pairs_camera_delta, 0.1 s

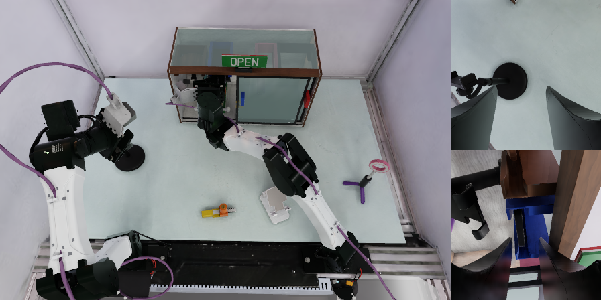R -11 -245 967, 5 -90 43, 1 -43 -90, 26. L -276 -32 802, 44 -29 85, 70 71 -11, 51. Camera 955, -2 -51 -86

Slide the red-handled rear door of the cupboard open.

R: position x=-2 y=+31 z=-25 rotation rx=-0.5 ry=+0.7 rz=+1.4 grip=+1 | L: position x=+0 y=+0 z=+0 rotation rx=+0.1 ry=-0.1 rz=+0.0 grip=+1
